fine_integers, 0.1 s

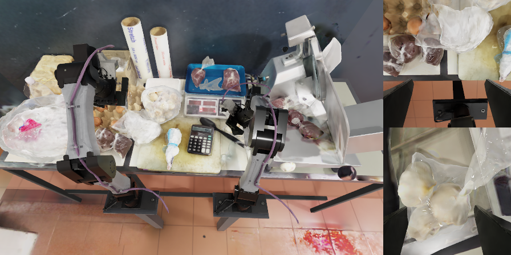R 367 -238 32, 18 42 -89, 92 -40 0, 79. L 276 270 313, 49 -1 -87, -3 -100 0, 87. Camera -188 -46 892, 54 3 -84, 3 -100 -2
36661,-23847,3223,-23604,-15497,-5714,7882,27585,27037,31326,30324,-457,7898,8700

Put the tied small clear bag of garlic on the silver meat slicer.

36141,-23713,2035,-23611,-15416,-5384,7842,27595,27034,31340,30319,-452,7913,8700
